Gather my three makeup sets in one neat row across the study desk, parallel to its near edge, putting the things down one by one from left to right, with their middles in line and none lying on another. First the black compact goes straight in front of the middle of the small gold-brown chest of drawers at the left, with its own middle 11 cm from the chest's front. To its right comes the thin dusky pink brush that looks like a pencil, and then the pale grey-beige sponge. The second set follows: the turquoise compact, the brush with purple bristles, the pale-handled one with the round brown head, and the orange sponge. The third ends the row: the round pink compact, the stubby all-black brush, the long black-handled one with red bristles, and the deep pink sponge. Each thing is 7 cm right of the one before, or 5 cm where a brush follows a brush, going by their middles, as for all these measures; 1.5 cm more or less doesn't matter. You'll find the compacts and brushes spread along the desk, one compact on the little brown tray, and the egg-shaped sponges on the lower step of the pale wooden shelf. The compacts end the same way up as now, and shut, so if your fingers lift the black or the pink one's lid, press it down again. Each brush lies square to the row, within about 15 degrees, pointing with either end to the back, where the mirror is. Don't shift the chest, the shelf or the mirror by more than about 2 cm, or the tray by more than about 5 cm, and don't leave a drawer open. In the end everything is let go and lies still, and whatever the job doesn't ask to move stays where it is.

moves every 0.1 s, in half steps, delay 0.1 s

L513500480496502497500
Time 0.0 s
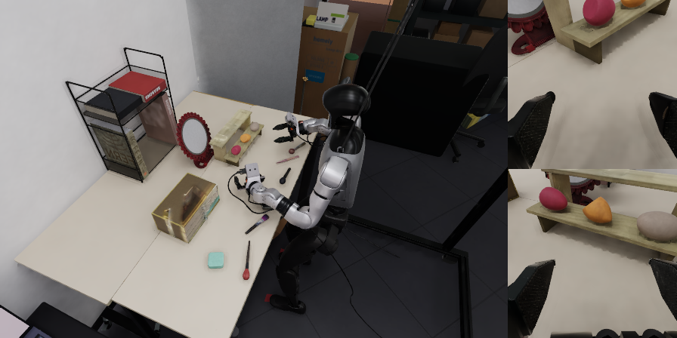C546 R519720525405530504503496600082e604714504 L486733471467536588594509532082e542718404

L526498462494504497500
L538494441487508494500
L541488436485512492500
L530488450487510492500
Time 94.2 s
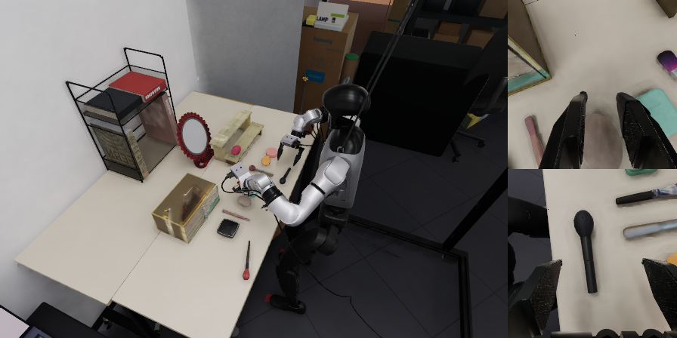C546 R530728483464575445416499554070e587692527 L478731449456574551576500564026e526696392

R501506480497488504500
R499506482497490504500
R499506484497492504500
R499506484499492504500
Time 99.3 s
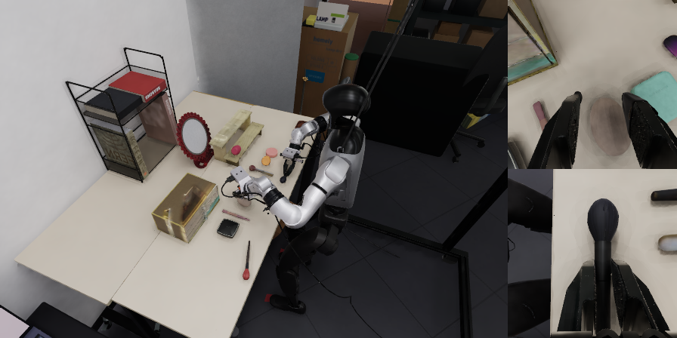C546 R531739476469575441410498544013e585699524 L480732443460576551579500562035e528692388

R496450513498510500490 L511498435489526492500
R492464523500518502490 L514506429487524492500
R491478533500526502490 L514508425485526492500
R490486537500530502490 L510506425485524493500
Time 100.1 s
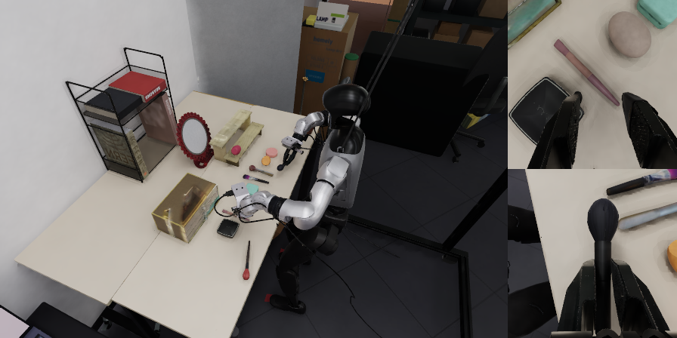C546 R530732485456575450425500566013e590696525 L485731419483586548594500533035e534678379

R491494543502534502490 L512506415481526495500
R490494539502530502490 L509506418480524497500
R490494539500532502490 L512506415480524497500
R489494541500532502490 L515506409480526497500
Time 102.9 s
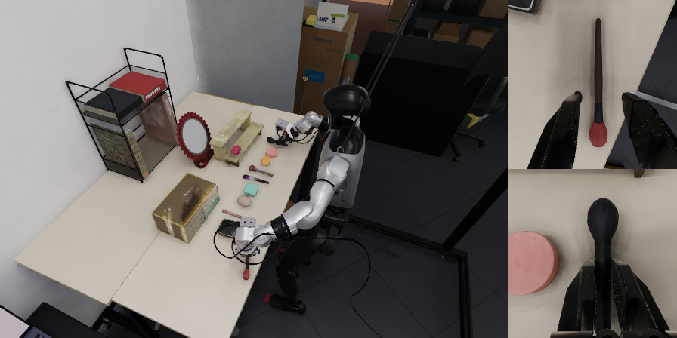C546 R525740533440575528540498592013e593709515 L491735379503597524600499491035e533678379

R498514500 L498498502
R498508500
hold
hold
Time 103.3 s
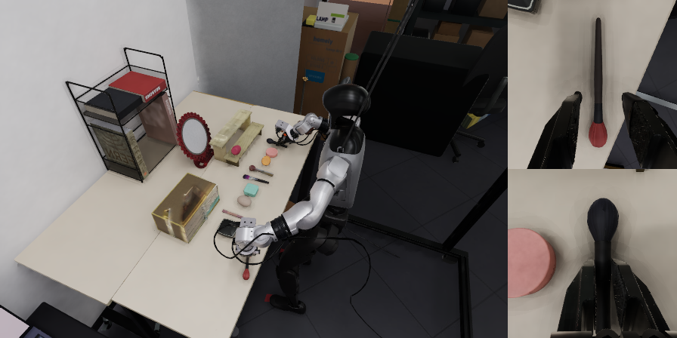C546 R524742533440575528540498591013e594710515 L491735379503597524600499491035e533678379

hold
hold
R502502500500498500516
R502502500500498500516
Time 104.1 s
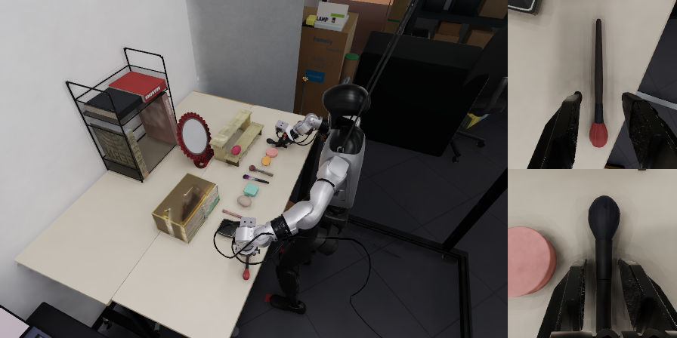C546 R524742533440575528540498592027e594710515 L491735379503597524600500491035e533678379

hold
R502484500 L499508492496502499500
R502470498 L499516484492502501500
R498458498500488502500 L500524478486500500500
R494452501501478504500 L503528480484500499500
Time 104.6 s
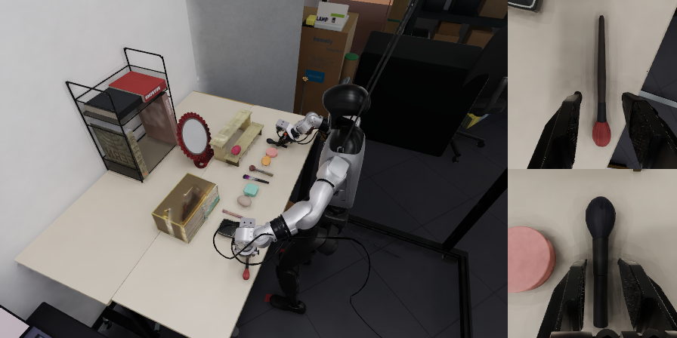C546 R525740533440575528540497592027e594709515 L490736378502597523599501490035e533679379

R487456508501468504500 L504534488486500498500
R480460509499464506500 L505540493488502498500
R475470516501464506500 L503542492490500498500
R475478518499466506500 L505540495494500497500
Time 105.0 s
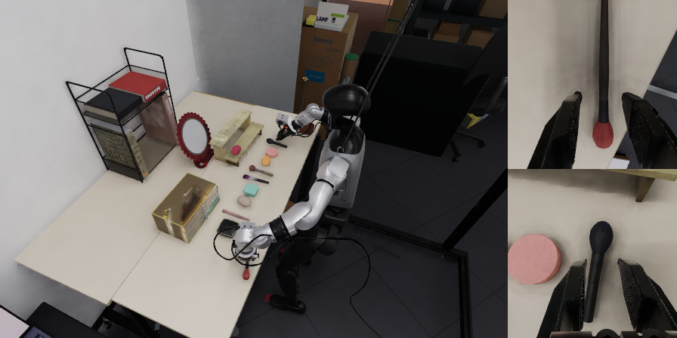C546 R524733535435574517522497597027e595702521 L490741377501599516599501490035e533680380

R479486515499476506500 L505530495
R483488516499484504500 L505516495
R484490514499488504500 L503508494
R483488517501490504500 L503506496
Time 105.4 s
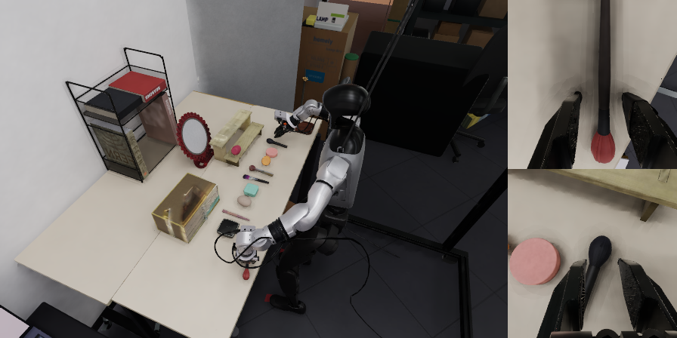C546 R520731536432573506508499600027e594696525 L490745376501599515600500490035e532682380

R485490518501492504500 L503504496
R487488518504492503500 L504504499
R485488518504492503500 L504504499
R487490516502492502500 L504504499
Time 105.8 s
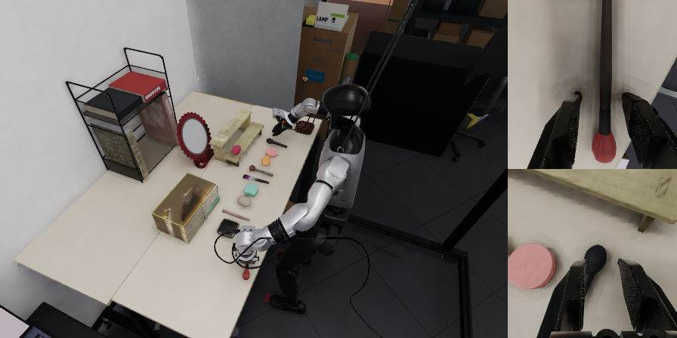C546 R518730538431572502502499600027e592694526 L490745376501599515600500490035e532682381

R492492513 L504502499
R496492512 L502502498
R497492508 L502502498
R495492507 L502502498
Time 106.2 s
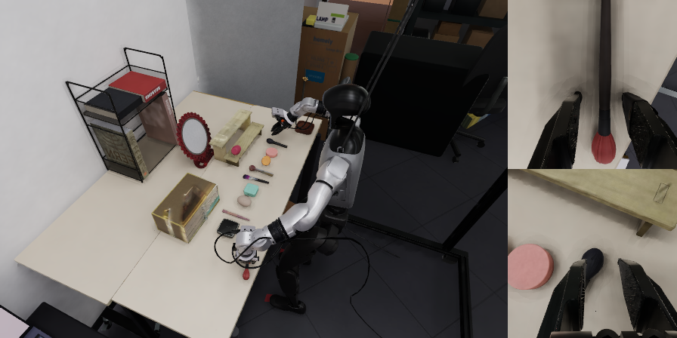C546 R518730539431572499499500600027e591692526 L490745376501599514599500490035e532682381

R495490507
R495490507
R497492506
R497496506
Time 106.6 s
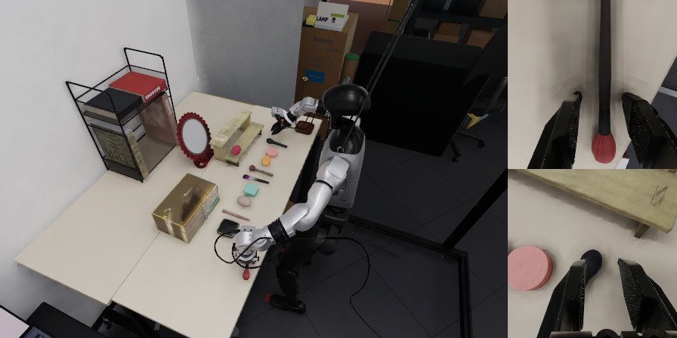C546 R517729539430572500499499600027e591692526 L490745376501599514599500490035e532683381

R499496504
hold
hold
hold
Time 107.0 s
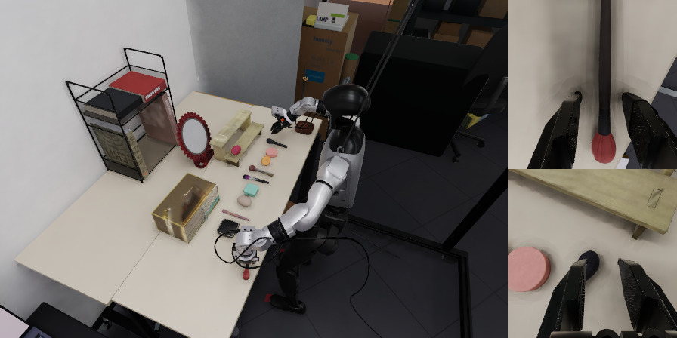C546 R517728540430571500499498600027e591692526 L490745376501599514599500490035e532682381

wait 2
L502502500500500500465
L502502500500500500465
L498502502500500502479
L493502505501500504492
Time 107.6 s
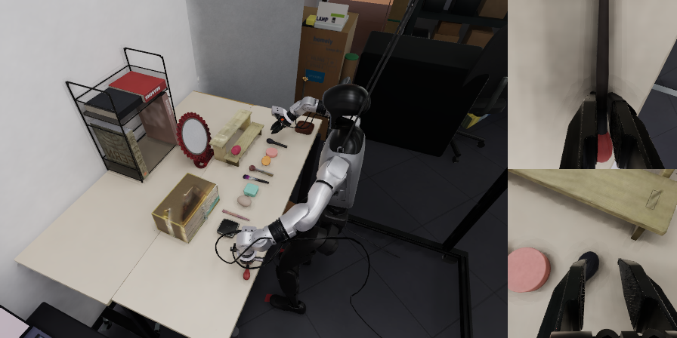C546 R517728540430571501499498600027e591692526 L491745376503599514599498489009e532682380

L493502505501500504492
L493502505501500504492
L495486507
L496470512
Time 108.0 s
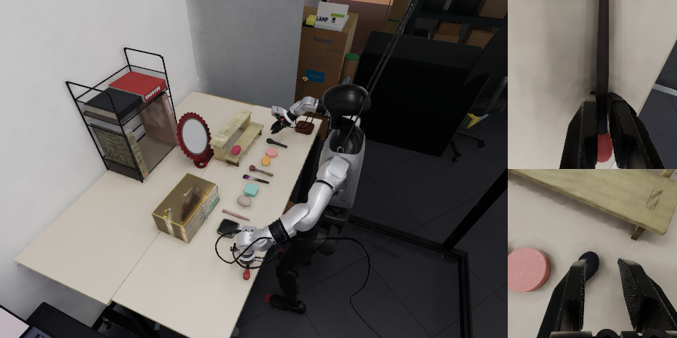C546 R517728540430571501499498600027e591692526 L491745375503599513599499489009e533681380

L504464537502506500492
L506462564504510503492
L511472585506516503492
L511478593505518505492
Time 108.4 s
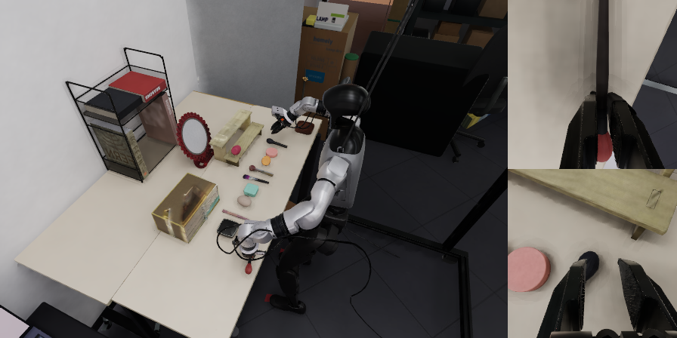C546 R517728540430571501499498600027e591692526 L494742381505599511599497486009e535676378

L509482582505516505492
L509482581503516505492
L507484584503516505492
L506484576503516507492
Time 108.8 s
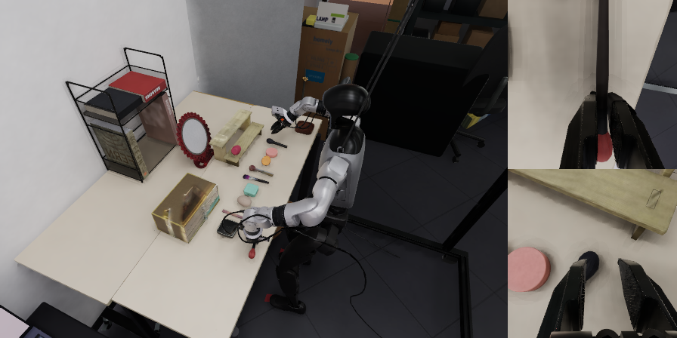C546 R517728540430571500499498600027e591692526 L497741394507599513597496477009e536672378

L507486572501516506492
L510486579501518506492
L506486576503518507492
L510486575501518504492
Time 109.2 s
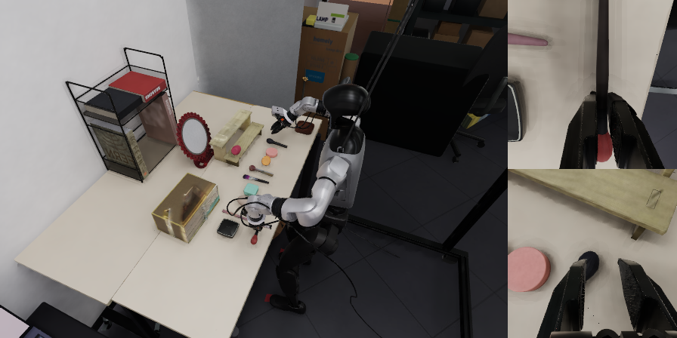C546 R517728540430571501499498600027e591692526 L500740407507599513595497468009e534674379

L510488577501518504492
L509488570501518506492
L513492569499518504492
L512492573499518504492
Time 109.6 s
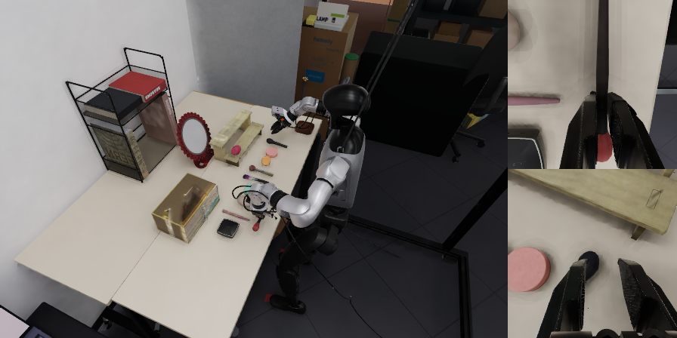C546 R517728540430571501499498600027e591692526 L503740420508599513591498458009e530679382

L511492571499518504492
L511494567499516506492
L513494571499516506492
L513494569501516504492
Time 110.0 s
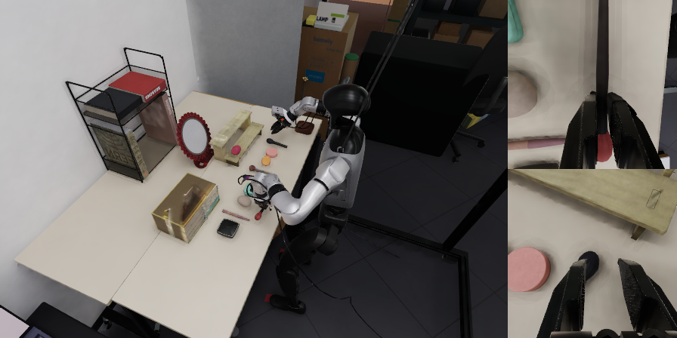C546 R517728540430571501499498600027e591692526 L507740432510599511586498449009e525684388

L511496567499518504492
L511498567501518504492
L509498568501516506492
L500494538501508506492
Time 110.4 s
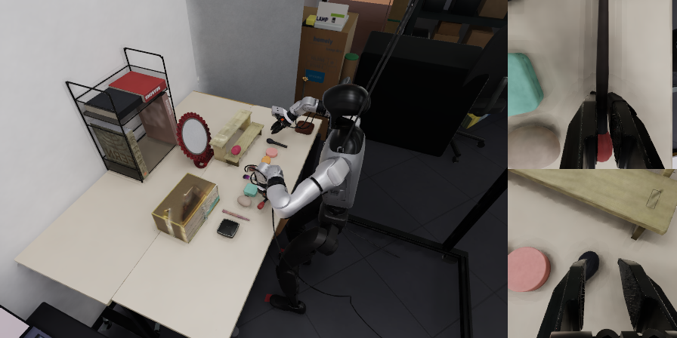C546 R517728540430571501499498600027e591692526 L511741444511599510580497440009e519688397

L499494534501506506492e485490530
L499496534501506504492e485490530
L504498539502506502492
L505500533
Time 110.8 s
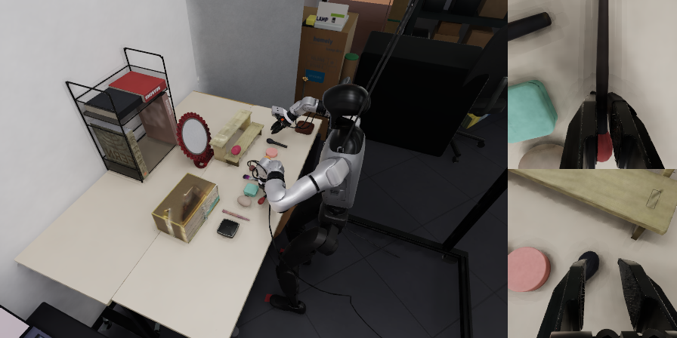C546 R517728540430571501499498600027e591692526 L512742450510599509578498438009e517689403

L499494528504504503492
L495496521505502505492
L493500517505502505492
L495502515505502505492
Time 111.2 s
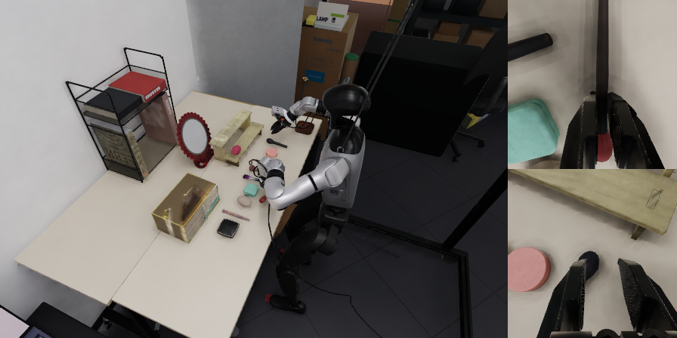C546 R517728540430571501499498600027e591692526 L513744453511599508578496437009e516690406

L493504515503504505492
L493504515503504505493
L493500515505504505492
L496498512505504505493
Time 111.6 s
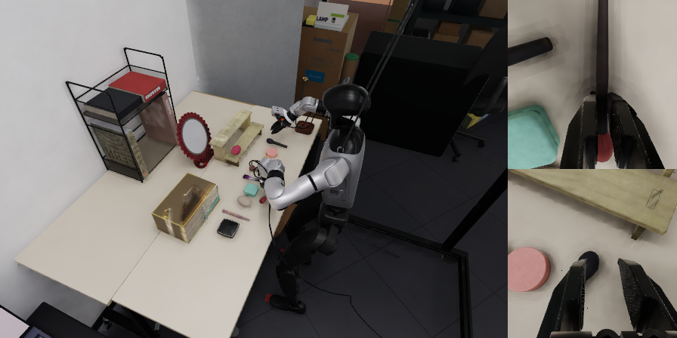C546 R517728540430571501499498600027e591692526 L513745453511599508578496437009e516691407

L496498512505504505492
L496498512505502505492
L494498509503502505493
L494498509
L494498509
L496498510503502505492
L496498510503502505492
L496498512503502505493
L496498512503502505493
L496498510503502505492
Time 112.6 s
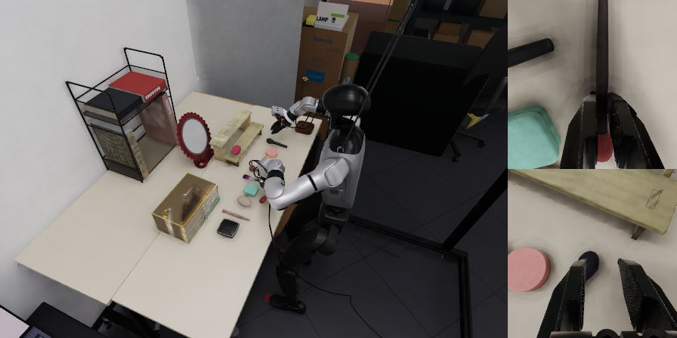C546 R517728540430571501499498600027e591692526 L513745454511599508577497437009e516691407

L496498510504502503493
L496498510504502503492
R498500500500500500509 L496498510504502503516
R500500500500500500509 L496498510504502503516
R500500500500500500505 L499498508504502503513
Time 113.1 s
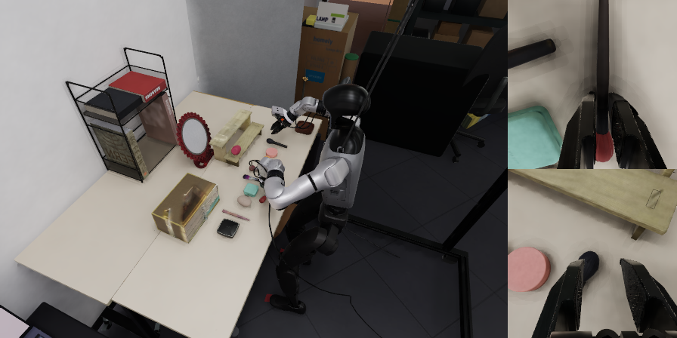C546 R517728540430571501499498600033e591692526 L513745454511599508577497437016e516691407

L496498510505502505500
L496498510505502505500
L494498509505502505500
L495500507
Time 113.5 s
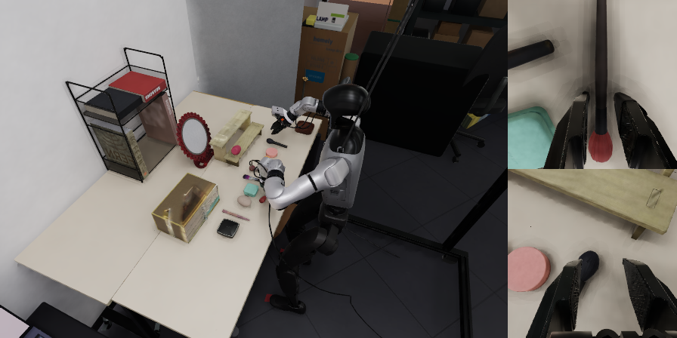C546 R517728540430571501499498600036e591692526 L513745454511599508577497436022e516691407

R496500473500496500500 L493482507
R493500446500492500500 L491464505
R491502419500482502500 L484454497509494497500
R490502411500476502500 L476450496517490493500
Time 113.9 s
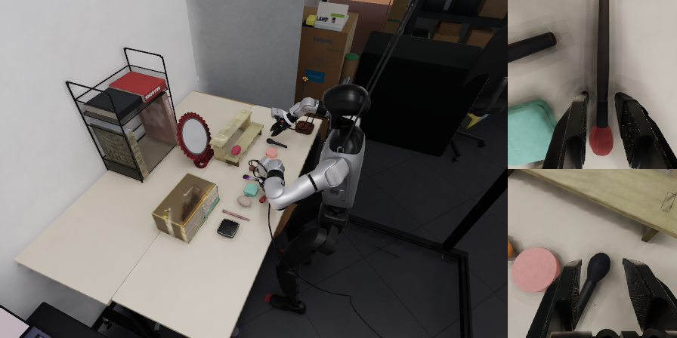C546 R516728535430571498496498600036e591693526 L512744453510599508578497437023e516690406

R492502422500478502500 L472456499519488493500
R493504420498476500500 L470460499524486492500
R491502416498476502500 L464462496526484490500
R493502420498476502500 L464466496526484492500
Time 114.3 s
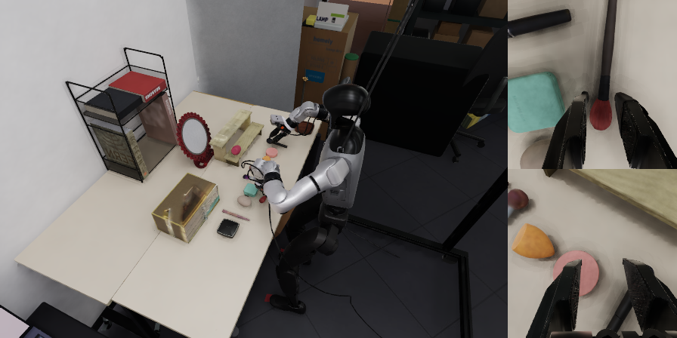C546 R515728522430570489483497598036e590695525 L508740449515597517584496445023e518688400

R493504418498476500500 L462466498529484495500
R491504416498474500500 L460466496531482495500e513484468
R493506420498476500500 L458466495529482495500e512484474
R497506420498476500500 L460466498531482495500
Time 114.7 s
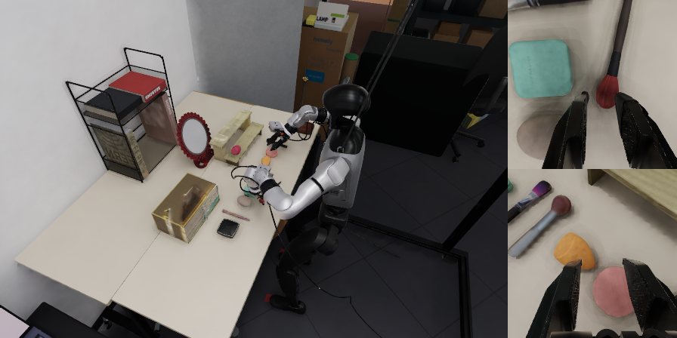C546 R513728508431569479469498595036e587698524 L503738446519593531590496456023e521687394

R495506416498474500500 L458470497531482495500
R495504420498476500500 L458468495529482499500
R495506418498476500500 L456466497531482499500
R495508416500474500500 L455466491533480499500
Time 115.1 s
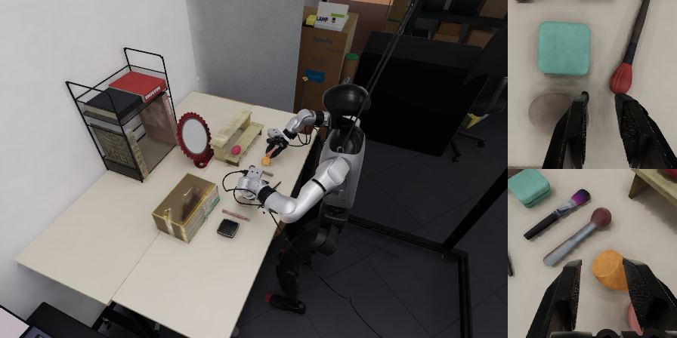C546 R511728495434568469457498590036e582700522 L498736443520587545594496467023e523687390

R497508420500476500500 L455466493532482501500
R496508422500476500500 L447464487530482503500
R497508418500474500500 L440464482530482503500
R496506424500476500500 L444466481526484502500
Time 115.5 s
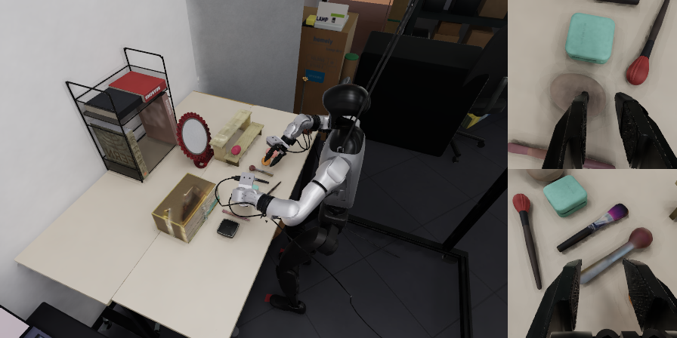C546 R510728481438567460444499583036e575702520 L491735439515579559598497479023e525688389

R496510422500476498500 L462470494519492505500
R495510420500476498500 L481474503511498506500
R496508424500478500500 L490476511509502506500
R497510431502478498500 L492476513507502505500
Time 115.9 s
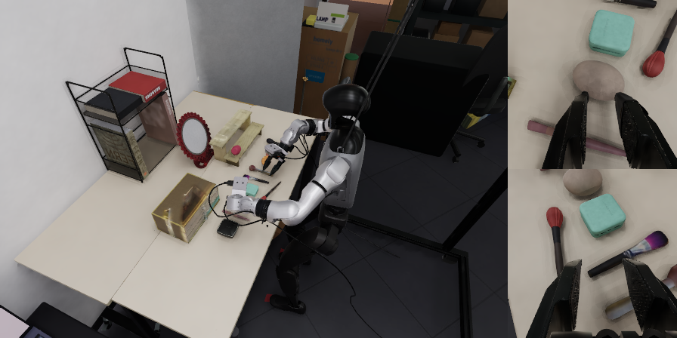C546 R509729468444567451433499574036e568704515 L486734436512575565599498485023e525689389

R496508437502480500500 L492478511507502505500
R497508441500482500500 L492476513507502505500
R500508451500484500500 L494480509505502505500
R500506464500488500500 L497486508
